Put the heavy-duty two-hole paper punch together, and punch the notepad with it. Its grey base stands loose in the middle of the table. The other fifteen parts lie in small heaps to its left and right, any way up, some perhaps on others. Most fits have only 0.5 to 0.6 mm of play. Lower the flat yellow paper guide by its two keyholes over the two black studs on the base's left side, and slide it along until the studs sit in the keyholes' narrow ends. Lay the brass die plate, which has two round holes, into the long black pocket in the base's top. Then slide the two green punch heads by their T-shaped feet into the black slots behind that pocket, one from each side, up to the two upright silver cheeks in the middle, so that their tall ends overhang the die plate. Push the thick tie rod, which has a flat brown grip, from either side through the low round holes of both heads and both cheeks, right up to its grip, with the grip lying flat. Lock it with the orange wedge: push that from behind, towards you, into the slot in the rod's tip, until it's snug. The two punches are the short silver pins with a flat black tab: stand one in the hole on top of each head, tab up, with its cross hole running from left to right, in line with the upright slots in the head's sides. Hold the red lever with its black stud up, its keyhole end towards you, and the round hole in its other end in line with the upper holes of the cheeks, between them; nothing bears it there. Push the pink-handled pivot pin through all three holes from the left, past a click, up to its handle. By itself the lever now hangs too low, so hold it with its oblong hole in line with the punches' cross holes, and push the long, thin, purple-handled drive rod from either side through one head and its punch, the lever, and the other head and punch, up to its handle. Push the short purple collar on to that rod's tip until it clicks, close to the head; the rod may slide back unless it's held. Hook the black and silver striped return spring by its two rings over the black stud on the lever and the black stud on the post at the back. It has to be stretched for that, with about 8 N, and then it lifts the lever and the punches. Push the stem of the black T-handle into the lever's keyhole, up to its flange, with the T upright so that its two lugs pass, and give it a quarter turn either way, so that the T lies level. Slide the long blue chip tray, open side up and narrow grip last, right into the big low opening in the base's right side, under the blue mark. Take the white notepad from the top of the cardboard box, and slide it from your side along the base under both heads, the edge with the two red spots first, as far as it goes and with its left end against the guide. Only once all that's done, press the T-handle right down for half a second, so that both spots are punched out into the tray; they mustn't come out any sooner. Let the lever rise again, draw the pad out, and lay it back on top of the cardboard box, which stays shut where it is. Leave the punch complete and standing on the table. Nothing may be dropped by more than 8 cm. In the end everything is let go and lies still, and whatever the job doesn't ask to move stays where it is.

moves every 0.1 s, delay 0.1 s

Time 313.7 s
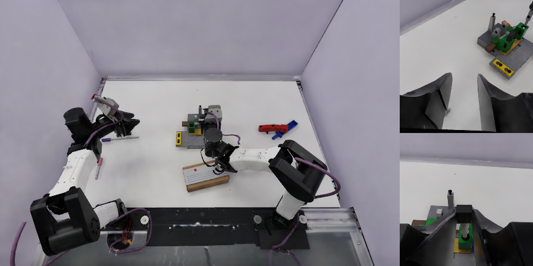C559 R511671374498502600600496502019 L438663365569516571572502430038

R501493500502501504490
R500496500
R500498500
hold
hold
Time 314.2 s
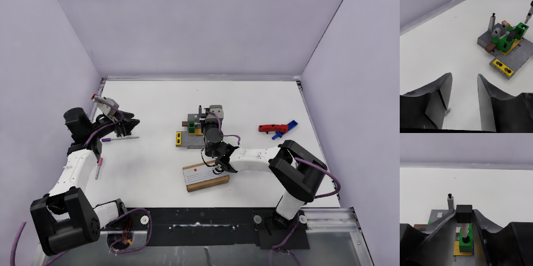C559 R512670374499500600600499501019 L438663365569516571572502430038

R501502500
R502504500
R503507500
R502507500
R501505501
R500504502
R500505502
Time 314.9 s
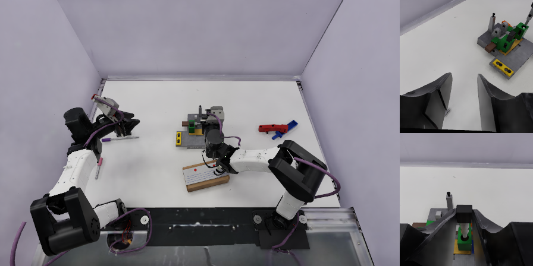C559 R512670374499500600600499501019 L438663365569516571572502430038

R500506502
R500507502
R500507502
R500508502
R499507501
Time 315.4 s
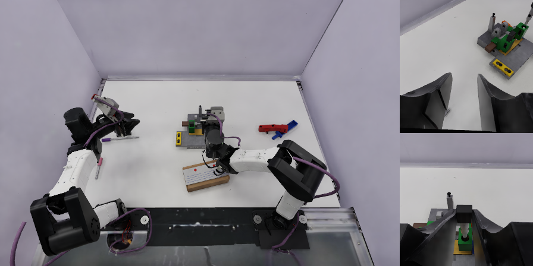C559 R512671374499500600600500501019 L438663365569516571572502430038

R499506501
R499505501
R499505501
R499504501
R499503500
